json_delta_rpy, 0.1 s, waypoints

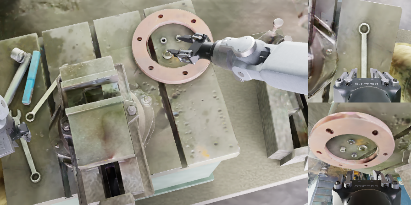R 635 -168 97, 60 50 -63, -64 77 0, 49. L 467 343 27, 0 0 -100, -16 99 0, 34. Camera 97 35 1199, 32 -8 -94, -25 -97 0

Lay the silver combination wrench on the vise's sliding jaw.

{"right": {"position": {"x": 0.3, "y": 0.2, "z": 0.1}, "rotation": {"roll": 0.2, "pitch": -0.2, "yaw": 0.0}}, "left": {"position": {"x": 0.2, "y": -0.2, "z": -10.0}, "rotation": {"roll": 0.0, "pitch": 0.0, "yaw": 0.1}, "grip": 0.33}}
